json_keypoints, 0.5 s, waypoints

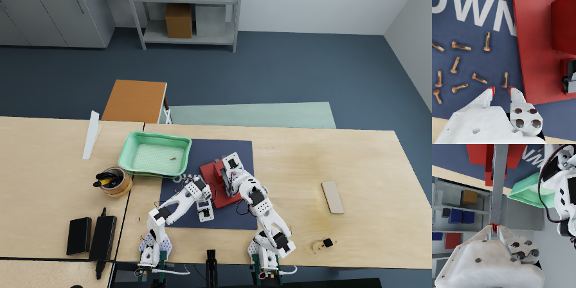R 200 -47 198, 72 45 -53, -54 84 -2, 0. L 158 27 41, 3 -2 -100, 23 -97 3, 20. Camera -103 -3 871, 52 -1 -85, 2 -100 2
{"right": {"points": [114.0, -100.7, 262.3, 205.6, -55.5, 198.5, 194.8, -38.7, 198.0]}, "left": {"points": [154.2, 29.4, 160.9, 162.7, 7.5, 41.6, 153.3, 46.3, 40.4]}}

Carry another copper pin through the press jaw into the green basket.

{"right": {"points": [114.1, -100.6, 262.6, 205.6, -55.5, 198.5, 194.8, -38.7, 198.0]}, "left": {"points": [152.3, 21.1, 141.9, 155.7, 2.2, 21.8, 150.2, 41.5, 22.0]}}
